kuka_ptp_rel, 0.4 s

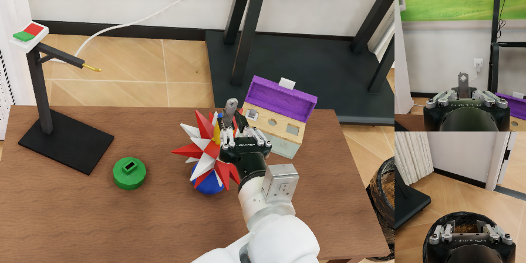R joints -16 16 -57 105 109 29 75, 434 -581 380, 40 -72 -57, -87 -49 1, 44. L joints 54 -79 31 -114 -25 23 -73, 489 -27 533, 98 5 -17, 5 -100 1, 20. Camera 3 199 1130, 58 -21 -79, -13 -98 16

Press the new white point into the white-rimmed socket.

R: PTP_REL {A1 1.11, A2 -1.30, A3 0.52, A4 2.41, A5 -0.03, A6 -1.15, A7 1.48}
R: GRIP(43.2)
L: GRIP(0.0)
